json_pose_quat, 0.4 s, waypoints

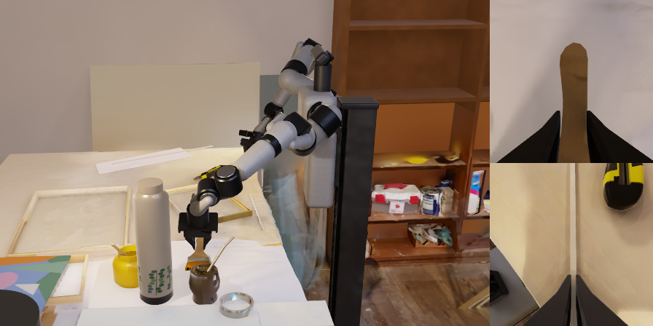R 290 -243 13, 38 57 -73, 83 -56 0, 4. L 414 562 70, 2 -29 -96, -100 -4 -1, 22. Base. Camera 283 1939 810, 1 -94 -34, -100 -1 0
{"right": {"position": [0.290, -0.243, 0.013], "rotation": [0.173, -0.823, -0.434, -0.324], "gripper": 0.004}, "left": {"position": [0.414, 0.562, 0.070], "rotation": [0.099, 0.711, -0.687, 0.111], "gripper": 0.022}, "base": [0.000, 0.000, 0.000]}

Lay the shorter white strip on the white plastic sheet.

{"right": {"position": [0.290, -0.244, 0.032], "rotation": [0.173, -0.822, -0.436, -0.322], "gripper": 0.000}, "left": {"position": [0.415, 0.561, 0.070], "gripper": 0.005}}
